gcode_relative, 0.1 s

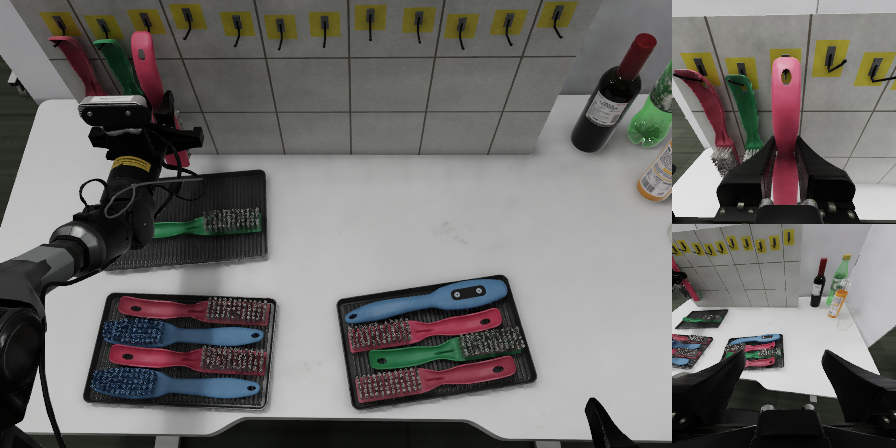R 102 -283 259, 86 16 -48, 13 -99 -10, 99. L 504 281 228, 98 1 -18, 1 -100 -1, 23. Camera -6 -2 853, 46 4 -89, 3 -100 -3

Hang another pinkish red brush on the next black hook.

T2 G91 G1 X0.0 Y0.0 Z0.0 A0.0 B0.0 C0.0 S0.0
